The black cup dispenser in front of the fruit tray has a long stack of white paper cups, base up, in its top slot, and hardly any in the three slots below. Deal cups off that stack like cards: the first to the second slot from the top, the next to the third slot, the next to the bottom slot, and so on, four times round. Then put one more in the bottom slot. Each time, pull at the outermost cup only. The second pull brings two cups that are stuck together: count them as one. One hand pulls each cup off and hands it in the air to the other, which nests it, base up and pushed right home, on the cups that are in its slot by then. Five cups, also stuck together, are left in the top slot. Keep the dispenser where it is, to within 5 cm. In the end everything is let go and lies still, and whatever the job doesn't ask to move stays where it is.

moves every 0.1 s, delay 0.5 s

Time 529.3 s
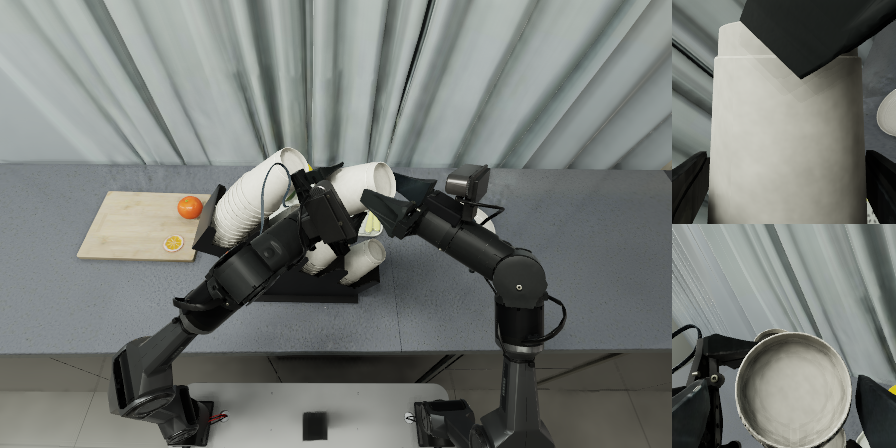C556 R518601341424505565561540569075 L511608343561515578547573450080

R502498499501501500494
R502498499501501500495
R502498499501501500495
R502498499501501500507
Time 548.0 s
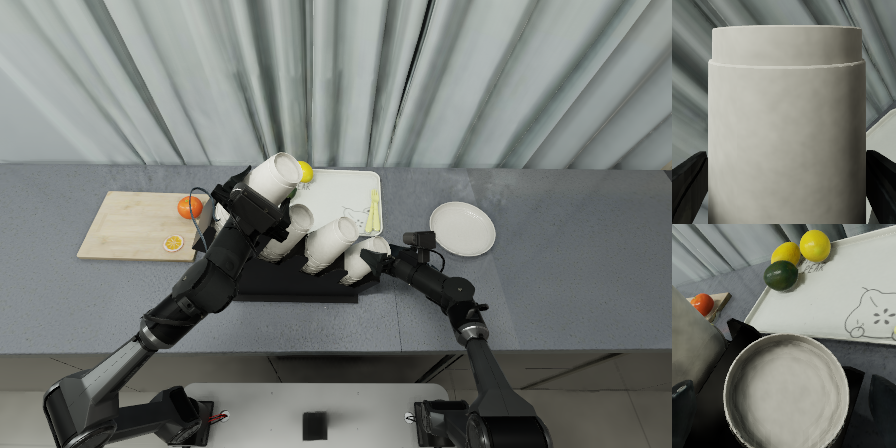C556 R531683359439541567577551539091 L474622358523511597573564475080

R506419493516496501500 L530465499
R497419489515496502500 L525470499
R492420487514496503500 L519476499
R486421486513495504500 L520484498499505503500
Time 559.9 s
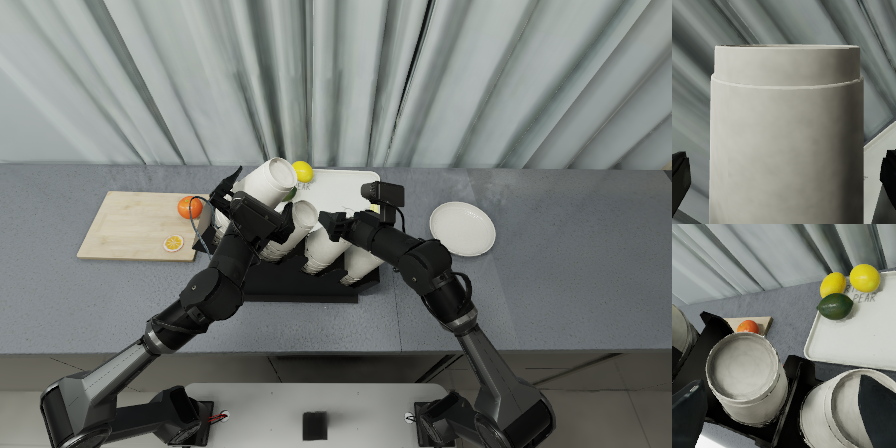C556 R506643354444548568581550531079 L472624358518507598575564482103

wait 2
R500500500500500500507 L501501500500500500469
R500500500500500500507 L500501500500500500469
L500501500500500500482
L501501500500500501494
L501501500500500501494
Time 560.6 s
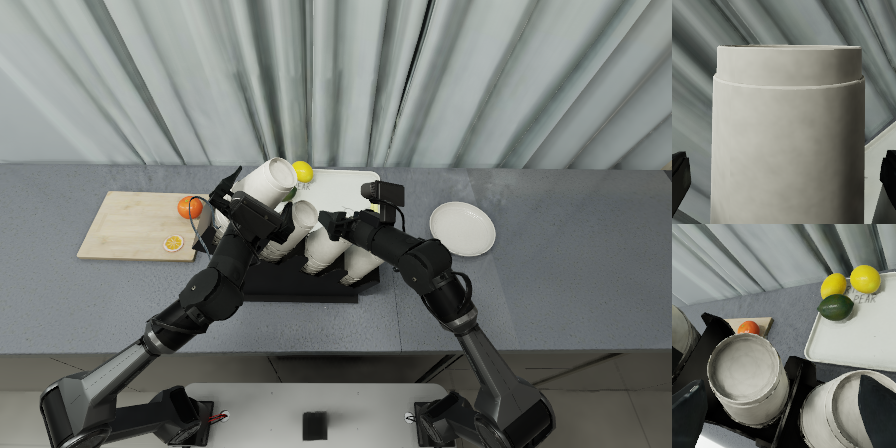C556 R506643354444548568581550531079 L472623358518506598575564482103

L500501500500500501494
R503497500503498500500 L500501500500500501505
R506493501505497500500
R513482500510494500500 L505495500
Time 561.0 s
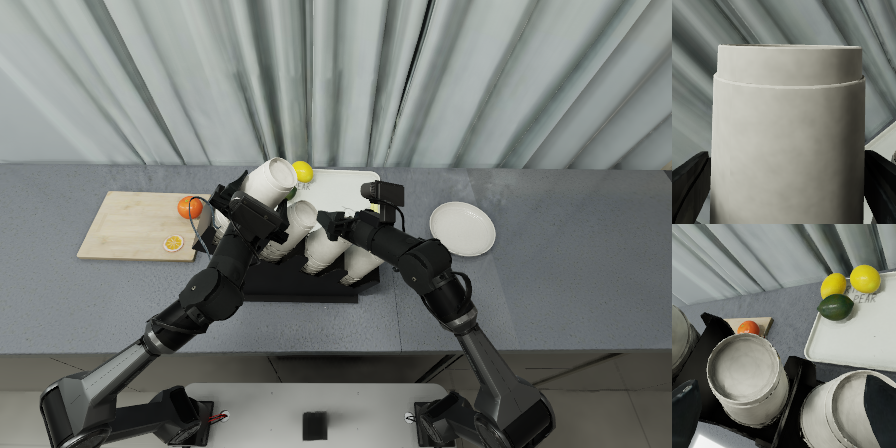C556 R506643354444548568581550531086 L472623358518506598575563482078

R519473498514492501500 L509489500
R523461493519489502500 L519474500
R523454488521486502500 L529463500499500499500
R520447482522483503500 L532459500
R516442478523481503500 L531461499
R509442473523480504500 L526470499
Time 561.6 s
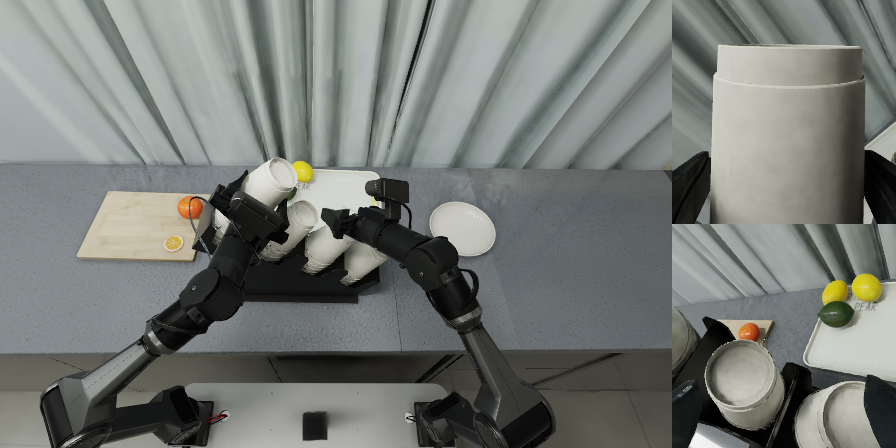C556 R509640356442544568580547537086 L473623358518506598575564482078

R503445471522479504500 L523476499499503501500
R493460479516481504500 L529489496498511502500
R486473486510484504500 L537499492497519503500
R486488493504488504500 L545511488496526505500
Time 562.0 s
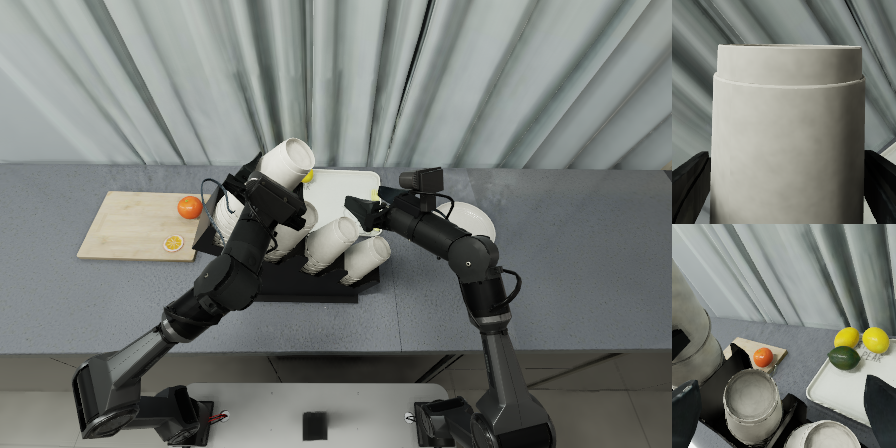C556 R518624356433527569573537557086 L481610358517505598575563483078

R488497498500492504500 L548517486497530505500
R490502499497493503500 L539515487498527503500
R492502499497494503500 L527507487500522500500
R493502499496494503500 L513495489501514497500
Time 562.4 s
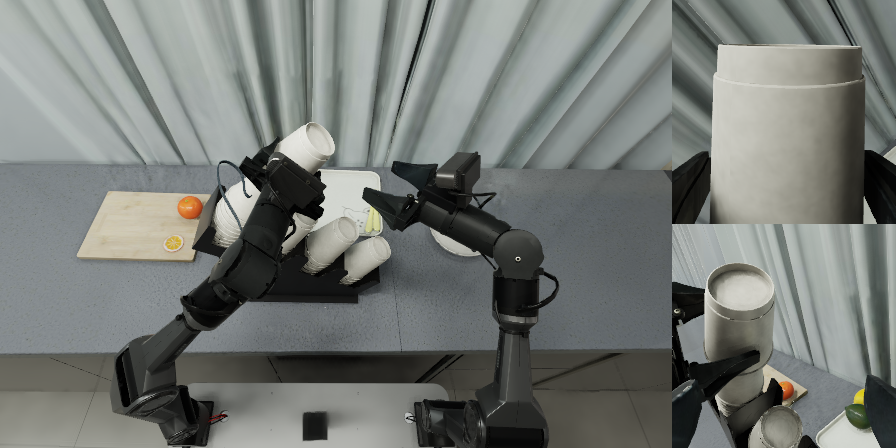C556 R520605349421509561562520576086 L490604358521509597573565478078

R494502498496495503500 L505486491503508495500
R494502498496495503500 L502483492503505494500
R494503498496495504500 L501482492503504493500
R494502498497495503500 L501482492503504493500
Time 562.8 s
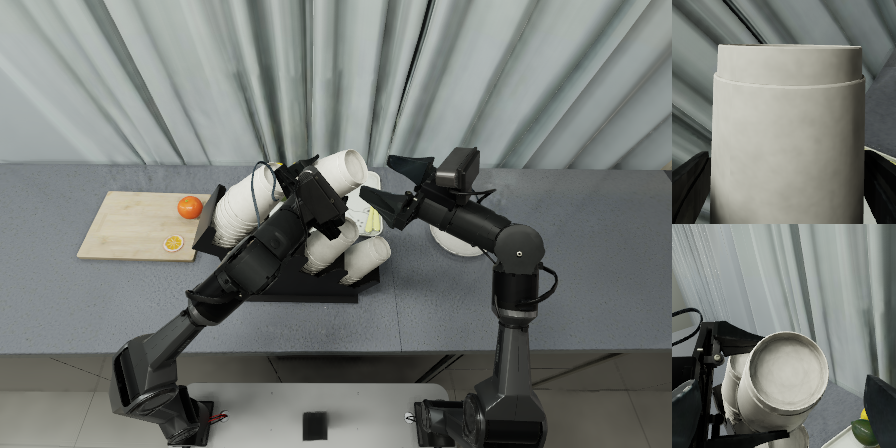C556 R518603348419506558558517579086 L503614354545520587557569455078

R496503499497496502500 L501483492503504493500
R498504500498498501500 L501486494502504494500
R499503501 L501491496501502496500
L501497499
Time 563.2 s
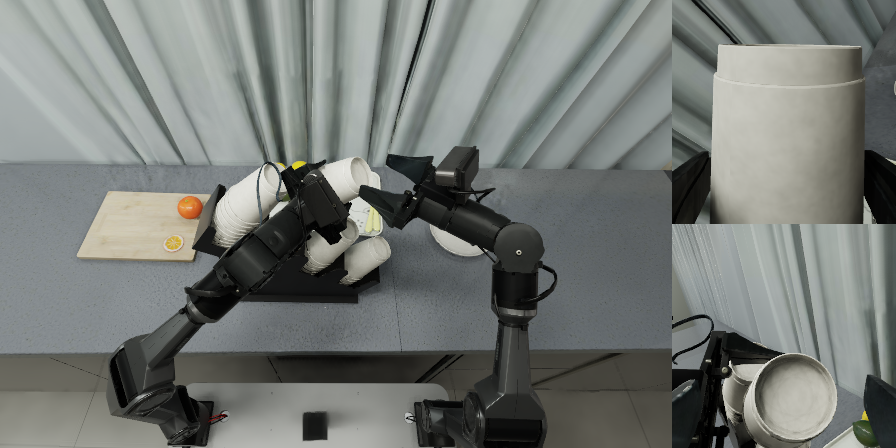C556 R518602348418506557558517580086 L505616354549522584553569451078

hold
hold
hold
hold
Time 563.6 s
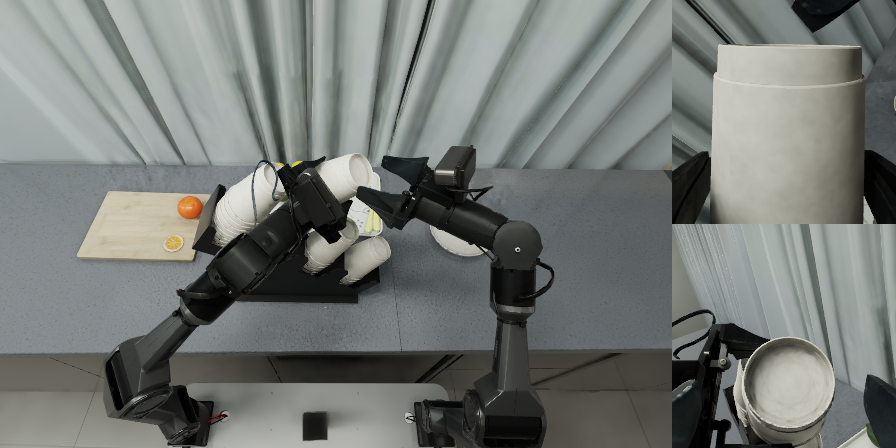C556 R517603348416505554554520582086 L505612352552517583555567451078

hold
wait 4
R492501505501501500495
R485502509501501501495
R483503512501501500494
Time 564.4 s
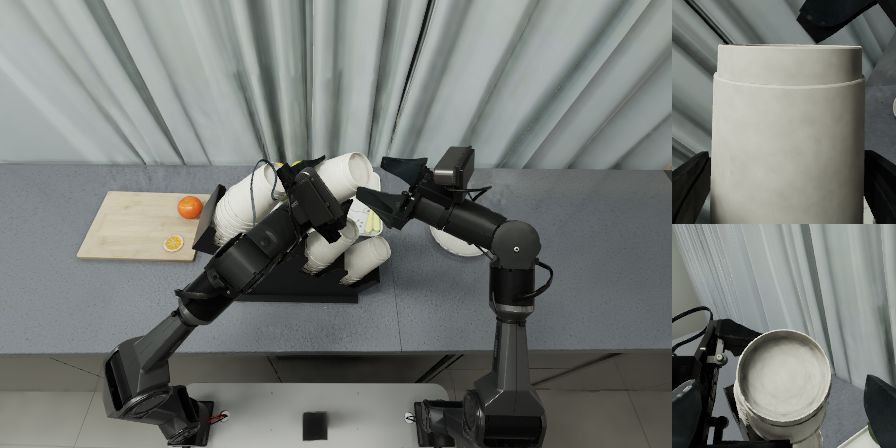C556 R516603348416505554554521582086 L505612352553517583556567451078

R485505514501502499494
R492504511501502499494
R497502506501502499494
R501500502501502499494
R501501501501501498494
R501501501501501498494
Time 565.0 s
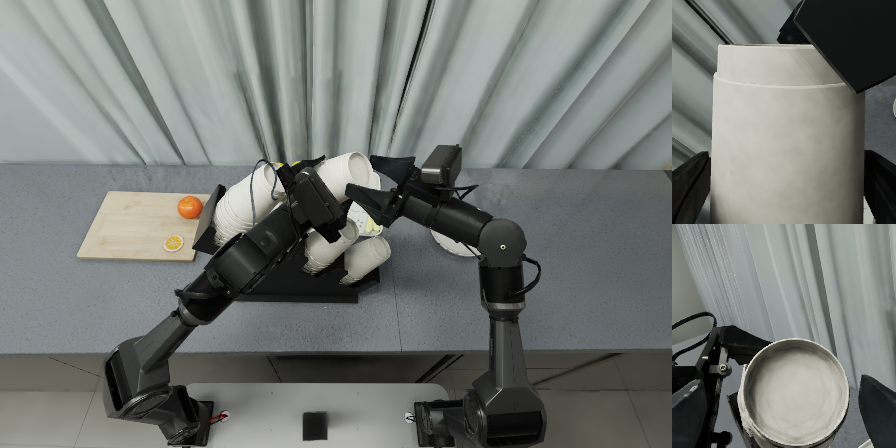C556 R511603349415503553553521582078 L505612352553517583556567451078

R501501501501501498494
R501500500501501499494
R501499499501500499494
R500499499501500499495
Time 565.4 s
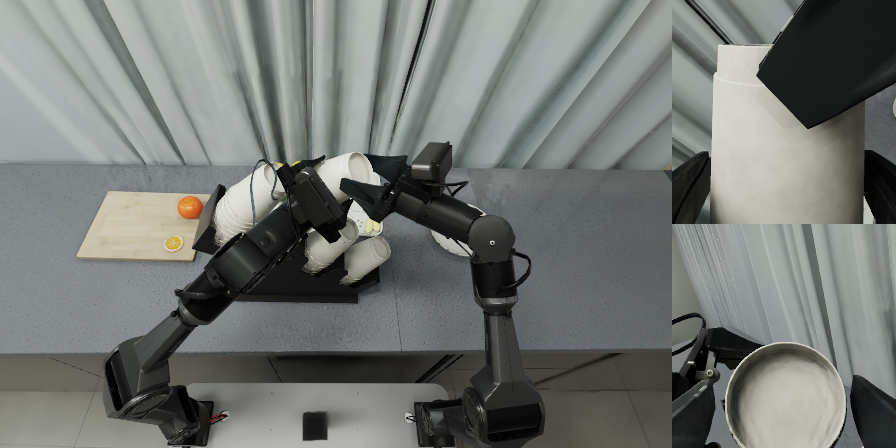C556 R510604352416503554553521582069 L505612352553517583556567451078

R500500499500500499491 L499500498500500500525
R500499499500500499491 L498499496500500500525
R500499499500500500492 L490497483500500500515
R500499499499500500490 L482494471
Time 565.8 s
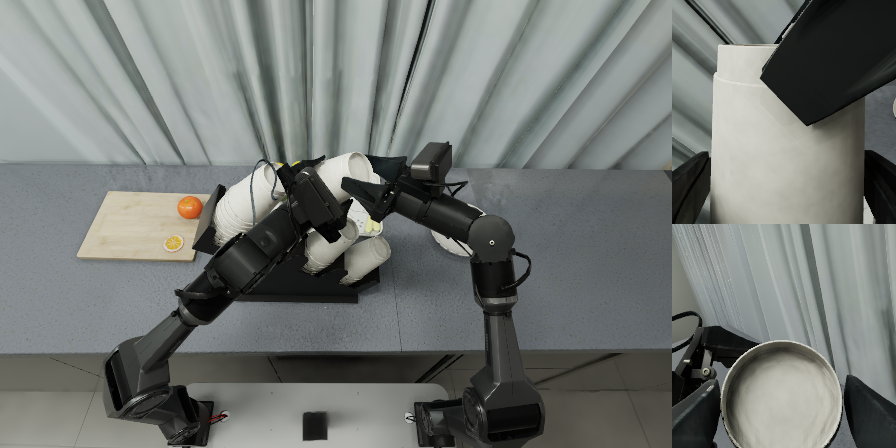C556 R510604352416504555554521581063 L505612352553517583556567451078

R506511503494502499490 L467500464500495500500
R512522507489504498490 L456508464500491500500
R522541514483507495490 L443521474499484499500
R530555517479508494490 L435531485499479499500
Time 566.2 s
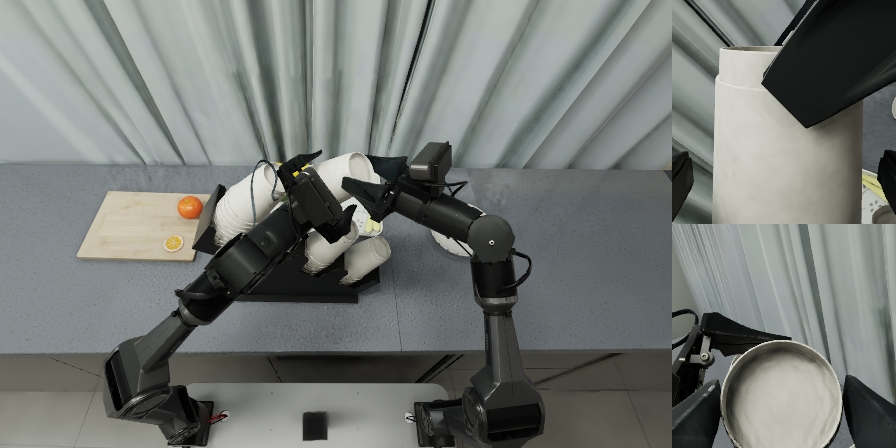C556 R510605352417505555555520581062 L505612351553517583556566451101

R532560517478508493490 L432534499498476499500
R531559515479506493490 L433534510498475499500
R521547509484504495490 L448526514499478500500
R511538505489502497490 L462520515499482501500
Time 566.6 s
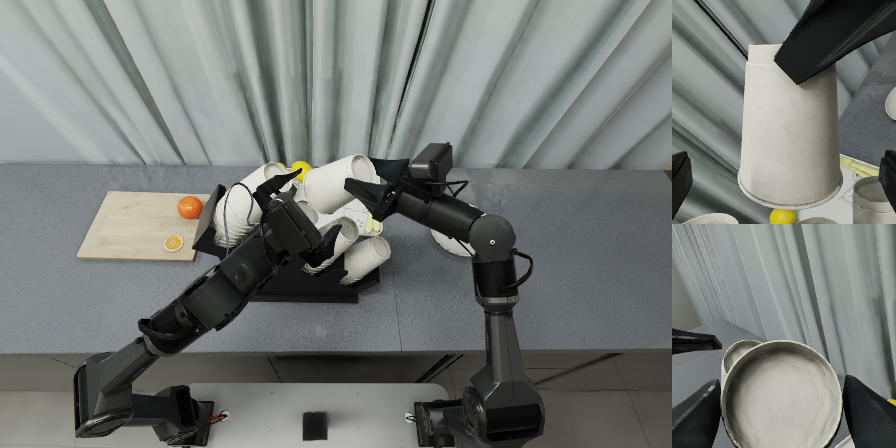C556 R512609354418510557557524578062 L496611339551515585559566453101

R504523502493501499490 L478514512500487503500
R501512499497500500490 L488511509500491505500
R501503498 L493510507500493506500
R500502498 L494510507500493507500
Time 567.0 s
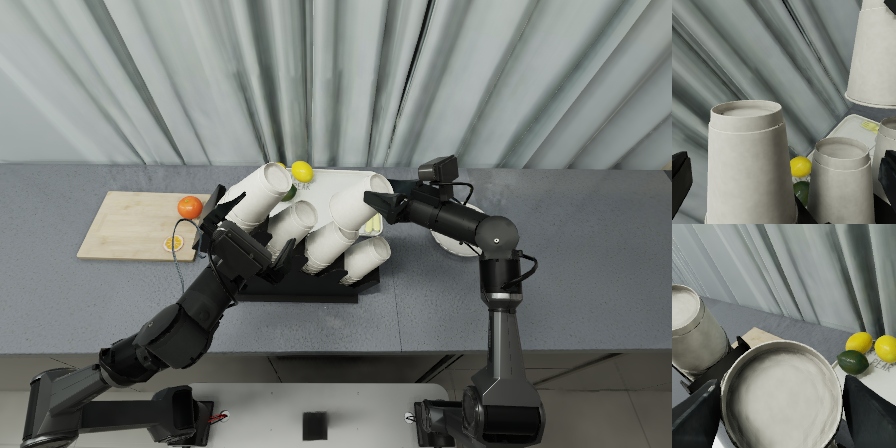C556 R523628359425529559566536566062 L475618337534514593572560465101

R500501498 L494510507500493507500
R500501498 L494509507500494507500
R500500498 L496508506500495506500
R500498498 L500506504500497504500
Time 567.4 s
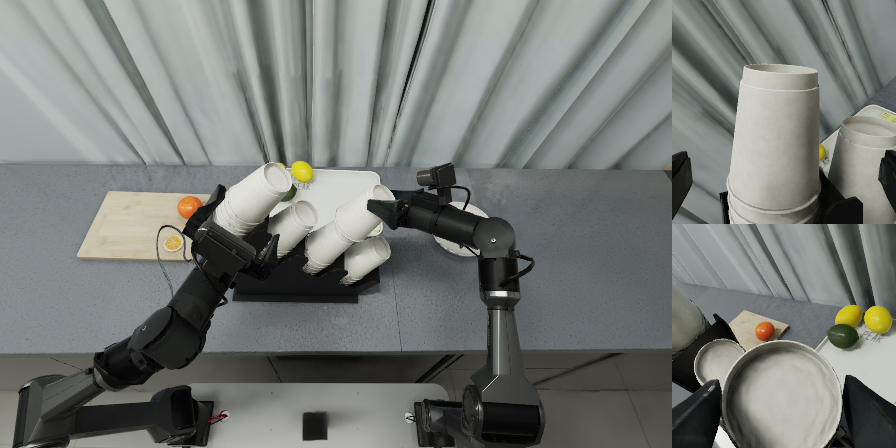C556 R525635360427535558568540562062 L468620339526514595577557471101

R500498498 L501505503500498503500
R500498498 L502503501
hold
hold
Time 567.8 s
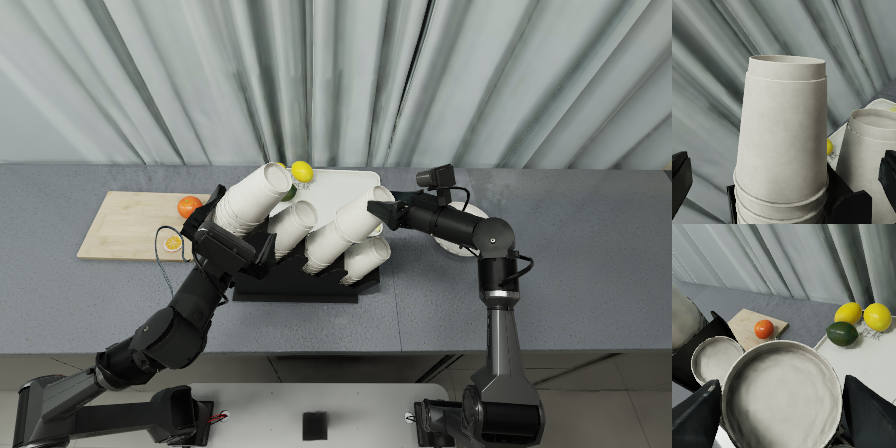C556 R525636360427536558568540561062 L467621340523514596576559474101

hold
hold
hold
hold
